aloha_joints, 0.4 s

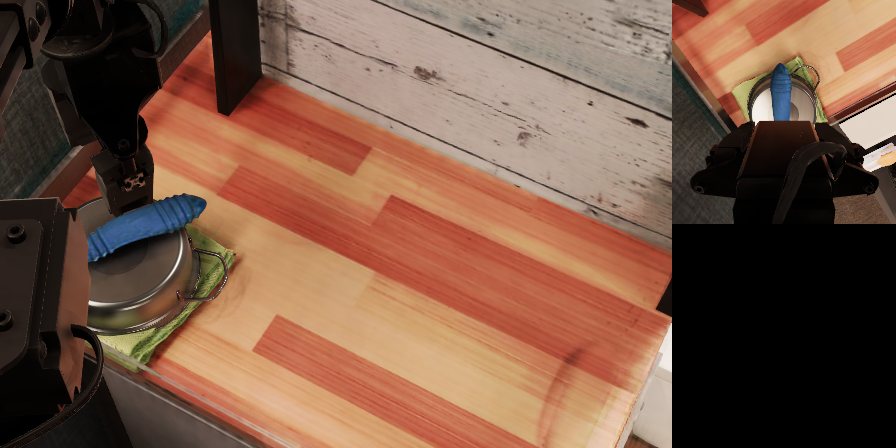R joints 34 4 17 0 70 63, 246 167 126, -2 -2 -100, -48 -87 3, 49. Camera 0 -129 603, 47 29 -83, 52 -86 0
[0.602, 0.076, 0.297, -0.001, 1.230, 1.092, 0.98]

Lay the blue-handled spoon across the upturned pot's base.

done
